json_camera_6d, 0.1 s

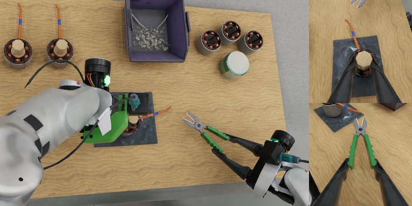R 133 79 732, -83 -46 32, 56 -75 36, 35. L -39 28 668, 55 19 81, -1 97 -22, 18. Camera 712, 32 -20 -93
{"right": {"position": [0.133, 0.079, 0.732], "rotation": [-0.075, -0.471, -0.879, 0.555, -0.752, 0.355], "gripper": 0.035}, "left": {"position": [-0.039, 0.028, 0.668], "rotation": [0.833, -0.116, -0.541, -0.009, 0.975, -0.222], "gripper": 0.018}}

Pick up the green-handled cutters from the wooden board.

{"right": {"position": [0.134, 0.070, 0.723], "rotation": [-0.105, -0.439, -0.892, 0.488, -0.805, 0.338], "gripper": 0.033}, "left": {"position": [-0.039, 0.028, 0.668], "rotation": [0.833, -0.115, -0.541, -0.010, 0.975, -0.222], "gripper": 0.007}}
